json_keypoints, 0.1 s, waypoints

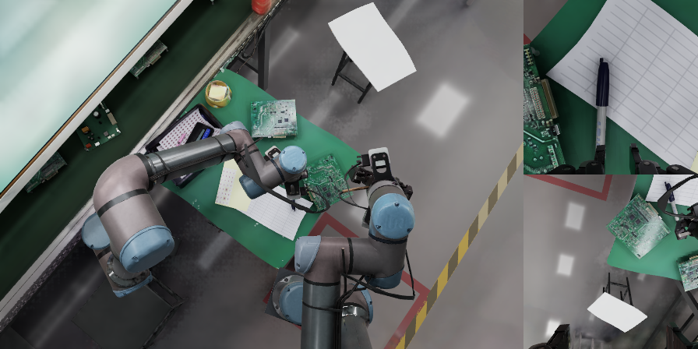R 379 -376 423, 49 -1 -87, 2 100 0, 88. L 362 -158 57, 1 0 -100, -47 88 0, 25. Camera 65 -165 1467, 20 7 -98, 34 -94 1
{"right": {"points": [319.5, -375.6, 526.9, 377.7, -430.0, 422.3, 379.8, -322.5, 422.8]}, "left": {"points": [360.7, -158.0, 177.1, 351.2, -137.7, 57.1, 372.1, -177.4, 57.1]}}

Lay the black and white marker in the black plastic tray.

{"left": {"points": [347.8, -184.7, 171.4, 336.6, -165.1, 51.5, 358.6, -203.8, 51.4]}}
